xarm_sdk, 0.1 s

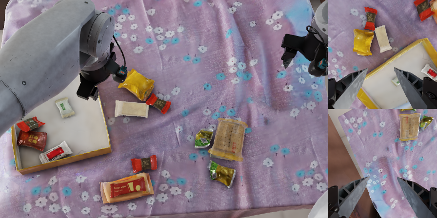R 294 -444 157, 0 0 -100, 71 71 0, 66. L 496 -18 98, 9 0 -100, -68 73 -6, 63. Camera 100 2 825, 34 -17 -93, -44 -90 0
right.set_servo_cartesian([293.8, -444.3, 157.4, -179.9, -0.1, 135.0])
right.set_gripper_position(674)
left.set_servo_cartesian([496.4, -17.5, 97.7, -176.7, 3.7, -137.2])
left.set_gripper_position(643)

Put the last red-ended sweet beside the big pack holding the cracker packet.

right.set_servo_cartesian([294.1, -444.3, 157.6, -179.8, -0.1, 134.9])
right.set_gripper_position(672)
left.set_servo_cartesian([496.5, 5.4, 100.6, -177.4, 3.9, -132.5])
left.set_gripper_position(653)
